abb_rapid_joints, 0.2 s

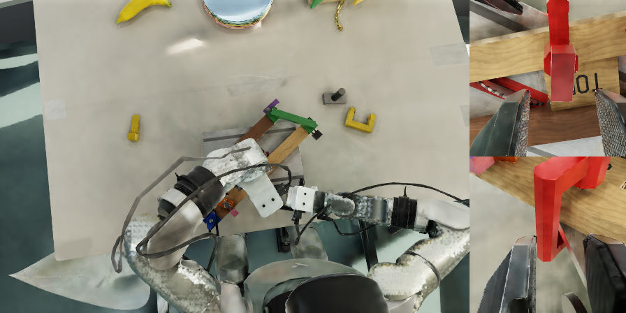R joints -55 -68 86 -33 54 -5 -1, 194 20 89, 25 90 -36, 97 -26 1, 23. L joints -136 53 -126 -8 -38 -17 -64, 229 69 160, -8 -4 -100, -45 89 0, 32. Camera 176 101 833, 16 -2 -99, -10 -99 0
T_ROB_R: MoveAbsJ [-55.4,-68.4,85.7,-33.3,53.9,-4.7,-0.6], vmax, fine, tool0;
T_ROB_R: g_MoveTo 23.1;
T_ROB_L: MoveAbsJ [-135.7,53.2,-125.6,-8.1,-37.7,-16.7,-63.9], vmax, fine, tool0;
T_ROB_L: g_MoveTo 32.5;

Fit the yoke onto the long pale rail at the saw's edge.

T_ROB_R: MoveAbsJ [-53.5,-74.8,85.6,-36.4,54.8,-7.7,0.0], vmax, fine, tool0;
T_ROB_R: g_MoveTo 24.0;
T_ROB_L: MoveAbsJ [-136.2,56.0,-125.4,-4.1,-40.7,-18.7,-67.9], vmax, fine, tool0;
T_ROB_L: g_MoveTo 34.4;
